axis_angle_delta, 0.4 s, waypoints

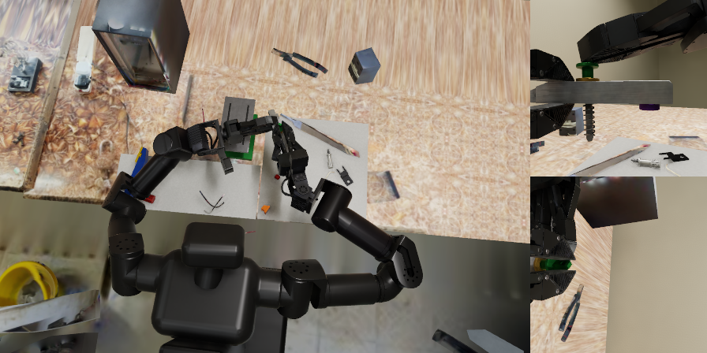R 486 -132 256, 92 34 -22, 33 -94 -7, 13. L 520 -108 205, 39 -92 -5, 0 6 -100, 26. Camera -20 -146 1445, 28 3 -96, 13 -99 0

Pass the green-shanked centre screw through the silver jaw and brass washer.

right position: 0.0 0.0 -0.8; rotation: -0.11 0.91 -0.41 0.2; gripper: 0.0
left position: 0.1 0.0 0.0; rotation: 0.04 0.68 0.73 0.1; gripper: 0.0
